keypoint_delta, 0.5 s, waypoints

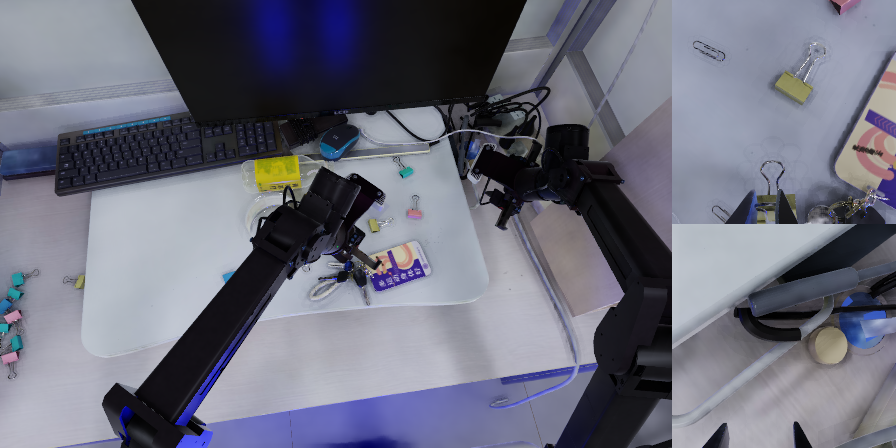R 309 752 412, -30 85 44, 45 -28 85, 31. L 14 686 281, 29 88 36, 78 0 -63, 11. Camera 814, 0 92 40, 100 0 0

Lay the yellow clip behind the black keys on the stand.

R495530526502509468506517479 L445488462493498510503498499
